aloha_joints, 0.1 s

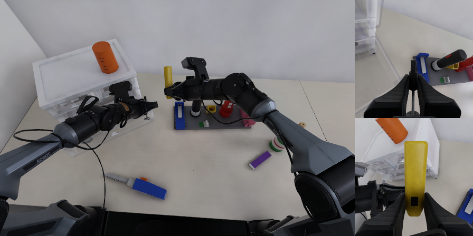R joints 22 100 -83 56 38 -32, 378 41 275, 37 78 -51, 58 -62 -52, 26. L joints -26 83 -50 -8 14 -23, 368 134 196, 67 -31 -67, -3 -91 40, 11. Camera 3 -2 709, 53 3 -85, 7 -100 1
[-0.459, 1.448, -0.873, -0.144, 0.242, -0.394, 0.11, 0.377, 1.746, -1.452, 0.969, 0.667, -0.554, 0.26]

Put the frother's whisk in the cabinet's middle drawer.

[-0.385, 1.498, -1.010, -0.016, 0.448, -0.484, 0.00, 0.377, 1.746, -1.452, 0.969, 0.667, -0.554, 0.00]
